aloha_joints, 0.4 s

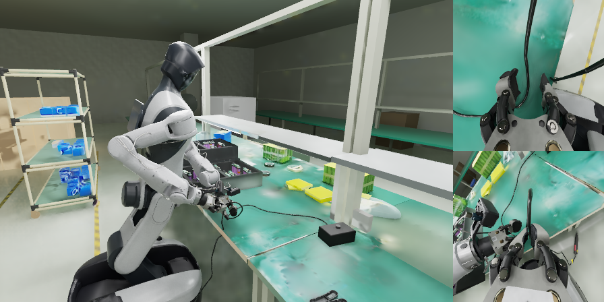R joints -155 -97 115 -126 -40 -18 1, 154 -374 143, 88 -16 -46, -39 -78 -48, 6. L joints 50 -108 4 -58 54 12 -29, 217 -320 54, 21 -68 -70, -95 -30 0, 41. Camera -332 -1364 714, 43 87 -25, 89 -45 0
[0.866, -1.890, 0.072, -1.010, 0.937, 0.213, -0.503, 0.34, -2.710, -1.685, 2.000, -2.194, -0.700, -0.307, 0.010, 0.05]

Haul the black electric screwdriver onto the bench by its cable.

[0.882, -1.943, 0.074, -0.906, 0.936, 0.198, -0.464, 0.00, -2.710, -1.685, 2.000, -2.194, -0.700, -0.307, 0.010, 0.00]
